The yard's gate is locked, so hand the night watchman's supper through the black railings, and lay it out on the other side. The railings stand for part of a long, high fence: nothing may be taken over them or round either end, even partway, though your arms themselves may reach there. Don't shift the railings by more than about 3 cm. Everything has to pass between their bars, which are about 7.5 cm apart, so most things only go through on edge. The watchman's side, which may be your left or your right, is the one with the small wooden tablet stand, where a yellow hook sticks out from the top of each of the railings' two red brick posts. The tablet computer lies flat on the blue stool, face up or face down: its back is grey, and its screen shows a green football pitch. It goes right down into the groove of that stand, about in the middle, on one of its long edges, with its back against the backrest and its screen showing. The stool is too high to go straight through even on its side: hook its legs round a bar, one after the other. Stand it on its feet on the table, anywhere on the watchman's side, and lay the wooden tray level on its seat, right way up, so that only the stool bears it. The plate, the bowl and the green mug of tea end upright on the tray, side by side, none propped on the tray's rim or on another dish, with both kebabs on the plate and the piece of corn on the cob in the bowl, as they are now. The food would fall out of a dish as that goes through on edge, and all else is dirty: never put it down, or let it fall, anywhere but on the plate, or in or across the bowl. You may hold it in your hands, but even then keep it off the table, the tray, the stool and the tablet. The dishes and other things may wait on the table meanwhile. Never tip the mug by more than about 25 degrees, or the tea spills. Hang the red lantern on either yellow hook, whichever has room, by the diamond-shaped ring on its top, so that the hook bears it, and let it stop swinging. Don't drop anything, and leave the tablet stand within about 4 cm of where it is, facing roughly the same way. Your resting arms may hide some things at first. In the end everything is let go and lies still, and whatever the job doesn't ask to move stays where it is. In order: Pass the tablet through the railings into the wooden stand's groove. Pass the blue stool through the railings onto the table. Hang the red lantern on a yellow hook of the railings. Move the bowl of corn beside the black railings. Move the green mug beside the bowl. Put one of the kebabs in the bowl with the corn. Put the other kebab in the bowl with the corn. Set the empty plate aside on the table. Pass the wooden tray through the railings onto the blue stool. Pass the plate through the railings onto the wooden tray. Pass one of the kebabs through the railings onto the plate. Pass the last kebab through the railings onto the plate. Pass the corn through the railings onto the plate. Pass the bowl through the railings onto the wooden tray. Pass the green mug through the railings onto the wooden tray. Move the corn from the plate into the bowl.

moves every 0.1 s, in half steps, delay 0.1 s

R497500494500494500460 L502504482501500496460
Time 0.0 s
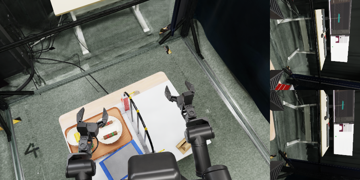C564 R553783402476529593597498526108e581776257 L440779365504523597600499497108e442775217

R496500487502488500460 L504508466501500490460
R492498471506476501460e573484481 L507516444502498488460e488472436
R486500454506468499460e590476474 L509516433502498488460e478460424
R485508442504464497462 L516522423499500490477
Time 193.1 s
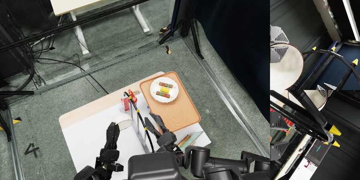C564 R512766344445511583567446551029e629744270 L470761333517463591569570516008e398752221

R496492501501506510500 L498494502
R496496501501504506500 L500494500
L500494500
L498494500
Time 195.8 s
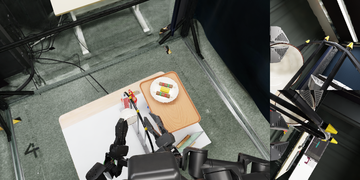C564 R512764344448507585571449548029e628747268 L482761339514458590567571522008e410764223

L538502519
L532502516
R494502513 L519504509
R487502524 L508504501
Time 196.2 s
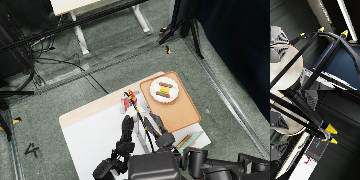C564 R512765344447507585571449549029e627748269 L489761342514458590567570522008e416768226

R489498519 L502504500
R492496517
R489500519
R491500521
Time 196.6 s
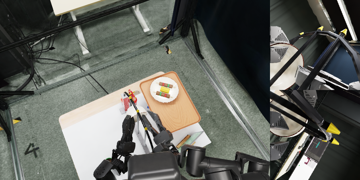C564 R509765347447507585571450549029e625750270 L489761342514458590567570522008e417769226

R492500517
R494500515
R492498515
R494498515
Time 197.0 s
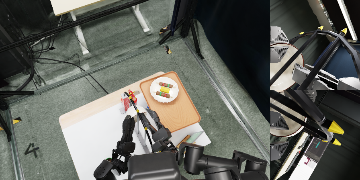C564 R508765350447507585571450549029e623752271 L489761342514458590567571522008e417769226

R494498515
R497500510500498500472
R499498504500498500472
R502498502500500500479
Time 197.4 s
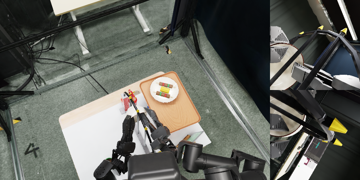C564 R506765352447507584571450549014e622753272 L489761342514458590567571522008e417769226

R502498502500500500494
R502498502500500500494
R502498502500500500494
hold
R502498502
R502498502
hold
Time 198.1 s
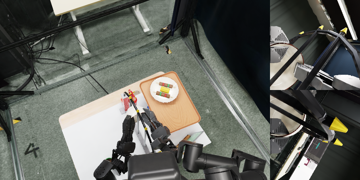C564 R506765352447508584571450550006e622752272 L489761342514458590567571522008e417769226

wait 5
R500498502 L498500498500500500521
L498500498500500500521
L500502498500500500518
L500508500498500502507
L497514490
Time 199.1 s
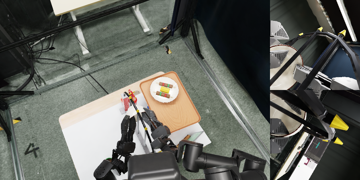C564 R507765353447508584571450549006e622752272 L489760342514457589568570523026e417769226

L497518479
L495524465
L496528455
L497530459
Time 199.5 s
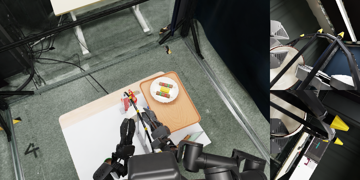C564 R507765352447508584571450549006e622752272 L488762337513457589568570523027e415767223

L498526467
R515500506 L490530472494504497540
R532500514 L484538472491508495540
R553502525 L472550468487510490540
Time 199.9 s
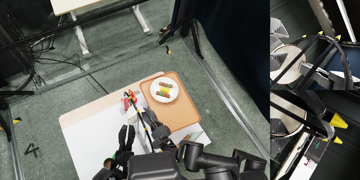C564 R508765353446507584571450550006e624751272 L487766330514458590570568521044e412764220

R561504528 L464556465483514488540
R565504531 L465560463482514486529
R565504529 L463558461482512486518
R557506530497502496495 L467560457482512486507
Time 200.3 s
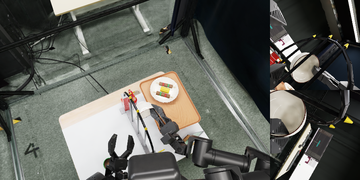C564 R519765358446507584571451550006e631742272 L480775324518466592579561508090e405758219

R547508528495500491495 L468560455482510486500
R526516536488498484495 L470560452480508483500
R512526544479498479495 L470560450478508483500
R510524548477498477495 L473558448476508485500
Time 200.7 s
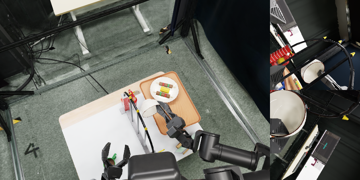C564 R526770364447519583567449555006e635734274 L473785315519474595587550496094e400753218

R516520550477498475495 L473556446476506485500
R526522548477498475495 L475554444476504485500
R532520545477496477495 L475554442476504485500
R547522540475496477495 L476552440476504485500
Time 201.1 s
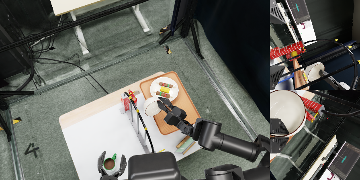C564 R530777372450544575555450567006e634732280 L468794305520486597592536486094e398750217

R558520538473496478495 L476554440474504486500
R565516531473496478495 L476552440473502488500
R571516529473498478495e497482520 L478548441475502489500
R570514523472498480495e495486522 L481546443475502489500
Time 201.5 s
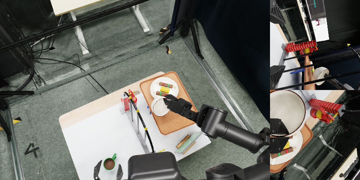C564 R540784376456567560544458579006e633728285 L463803294520500598596523481094e396746215

R566510521472498482495 L481544447475502491500
R563508514470498482495 L482540451477502493500
R561510512470498482495 L484536454479502493500
R555508509470498482495 L487534458479502493500
